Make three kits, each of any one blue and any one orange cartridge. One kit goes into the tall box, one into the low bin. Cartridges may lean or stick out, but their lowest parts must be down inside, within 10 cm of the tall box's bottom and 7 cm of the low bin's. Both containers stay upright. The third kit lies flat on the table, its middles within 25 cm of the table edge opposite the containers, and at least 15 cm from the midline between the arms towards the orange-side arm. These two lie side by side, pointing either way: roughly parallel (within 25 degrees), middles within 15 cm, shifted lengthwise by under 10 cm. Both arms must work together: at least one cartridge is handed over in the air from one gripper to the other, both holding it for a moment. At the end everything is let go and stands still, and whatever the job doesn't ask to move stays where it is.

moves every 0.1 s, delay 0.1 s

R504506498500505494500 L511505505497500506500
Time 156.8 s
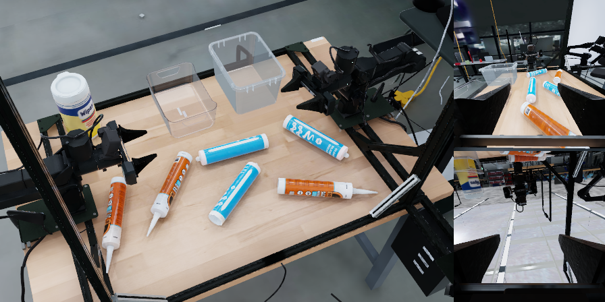C553 R543757495411497454546490412080 L447760457591504540540506409080

R508513496499511487500 L522510510495500513500
R510516497499514484500 L528511513493501515500
R511517496500514485500 L527514513493501516500
R512517496500513485500 L526515512493501516500
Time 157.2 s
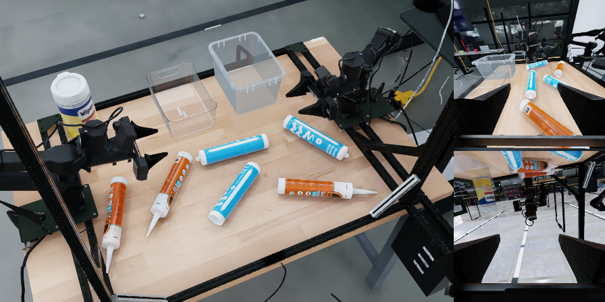C553 R547762493407512466532484407080 L456764461589522539539506408080

R513517495500513485500 L526515512493500516500
R513517496500513486500 L527513512493500515500
R513517496500513486500 L526514512493500516500
R513517496500514486500 L526513512493501516500
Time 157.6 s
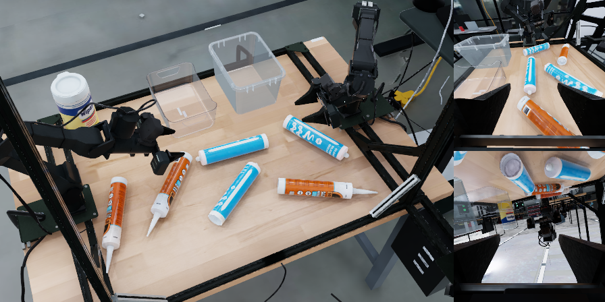C553 R552768491406531483511480403080 L466771466582546535537505407080

R514516496500513486500 L525513513493501516500
R514516497500513486500 L525514512493500516500
R514517497500513485500 L525513511493500516500
R515517496500513485500 L525512512493500516500
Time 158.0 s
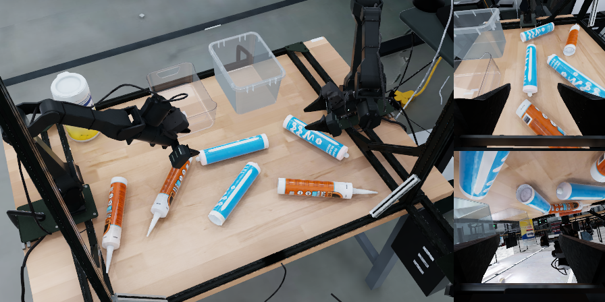C553 R557775490413549502488483402080 L476777471569566529536503407080

R515516496500513485500 L525512512493501515500
R516516498500513485500 L525513512493501516500
R516517499500514486500 L525512512494500516500
R517517500500513486500 L525511511494501516500
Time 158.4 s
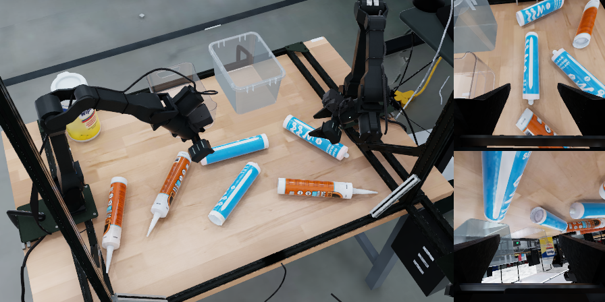C553 R563781489426565517467487406080 L486783476553582521535501406080

R518517500500513485500 L524512511493501515500
R511510500500508491500 L515507507496500509500
R510509501500507492500 L512506506497500508500
R511510501500507492500 L514507506496500509500
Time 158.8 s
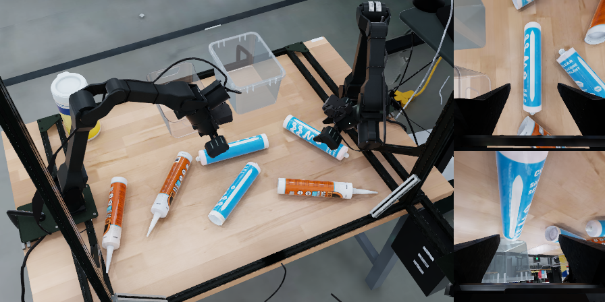C553 R569787489441576527452493413080 L494787479538591514534501406080

R511510500500508491500 L515506507496500509500
R506506500500505495500 L507505503497500507500
R505505501499504496500 L507504504498500505500
R506506501499504495500 L508503503498501505500
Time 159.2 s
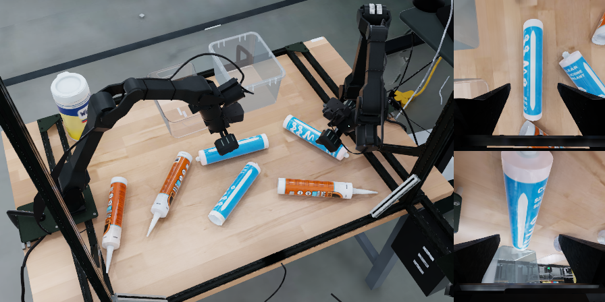C553 R572790489450581532444498417080 L498790481528596510534500406080

R506506501500504495500 L507504503498500505500
R505504501500503496500 L505503502498500504500
R504503501500503497500 L505502502499500503500
R504503501500503497500 L504503502499500503500
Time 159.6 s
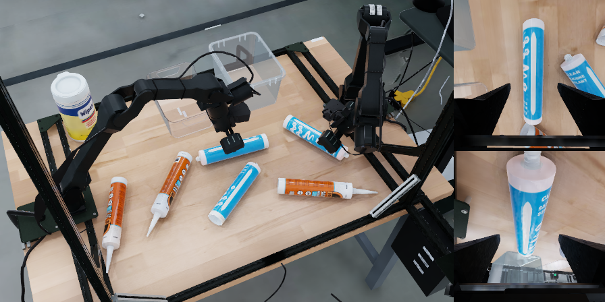C553 R575792490457584533440501420080 L500791482522597507534499406080

R504503501500503498500 L504503502499500503500
R504503500500502498500 L504502502499500503500
R503503501500502498500 L503502502
R502502501
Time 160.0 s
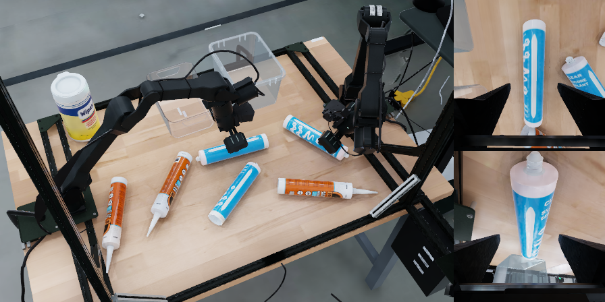C553 R576793490460585535437503422080 L502792483519598505534499406080

hold
hold
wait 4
R495511504 L503513500
R490523508 L505525500
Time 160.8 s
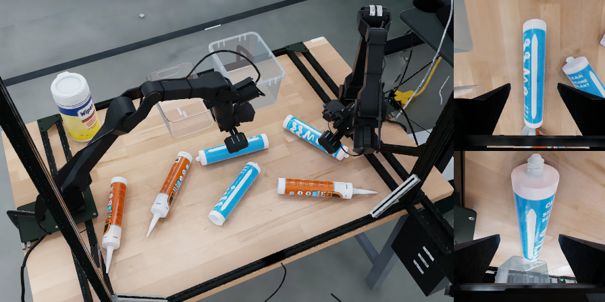C553 R576794491461585535436503423080 L502793483518598505534499406080

R488527510500500500488 L505531501499501501487
R489525509501500500488 L505529502499500501487
R493515507501500500460 L503518502500500500460
R495508503500500500463 L501509501500500500464
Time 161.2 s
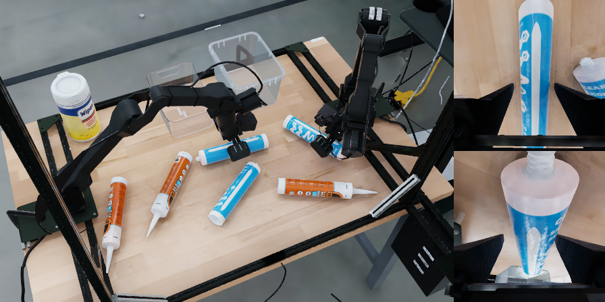C553 R572803494462586535436503423064 L504804484517598505534499406063

R498502501500499500475 L500503500500500500476
R500501501500499500487 L501500500500500500487
R499487500501500500487 L499486501500500500486
R498473499501500500487 L497472503500500500486
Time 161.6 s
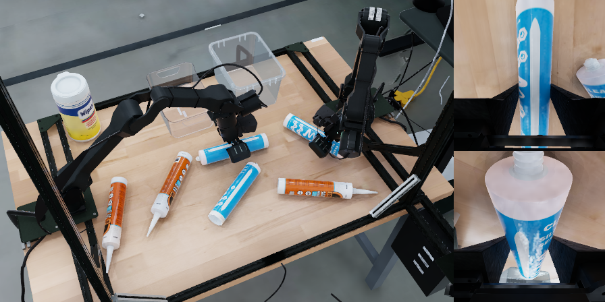C553 R571804494462586535437503423047 L504805484517598505534499406046

R488457490 L490457512
R480449484 L485447521
R485466487 L489465516
R495489496 L496487505
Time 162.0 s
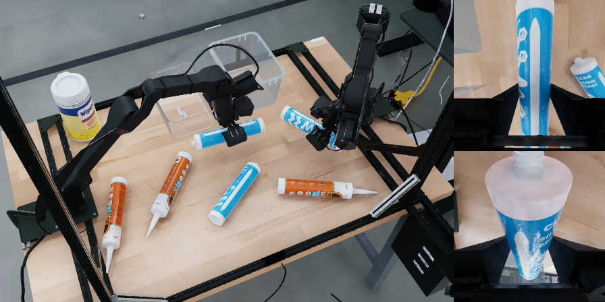C553 R567788490462586535437504423046 L500790489517598505534499406047

L501500498
hold
L500498501
hold
